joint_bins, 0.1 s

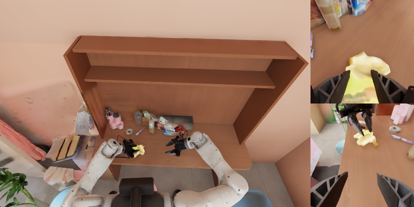R joints -42 -26 31 -88 39 7 63, 424 -166 105, 8 78 -62, 100 -10 0, 49. L joints 68 -56 -61 -99 -6 46 -48, 462 62 48, 34 -61 -71, -87 -48 -1, 36. Camera -119 -59 1170, 68 -2 -73, -2 -100 1

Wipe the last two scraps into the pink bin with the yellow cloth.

128 128 128 128 128 128 128 160 128 128 128 129 128 127 129 112
